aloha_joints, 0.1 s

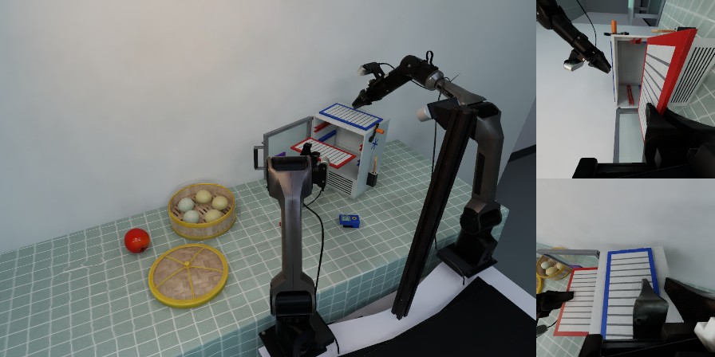R joints -3 107 -109 23 59 -24, 502 -242 304, 63 32 -71, 35 -93 -11, 31. L joints -25 113 -60 45 -57 62, 416 -26 197, 50 -86 -5, -3 3 -100, 5. Camera -441 580 841, 73 -37 -58, -45 -89 0
[-0.439, 1.981, -1.051, 0.784, -0.987, 1.083, 0.05, -0.056, 1.864, -1.908, 0.394, 1.023, -0.422, 0.32]

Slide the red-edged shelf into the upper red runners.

[-0.454, 1.997, -1.097, 0.762, -1.004, 1.089, 0.00, -0.056, 1.864, -1.908, 0.394, 1.023, -0.422, 0.32]
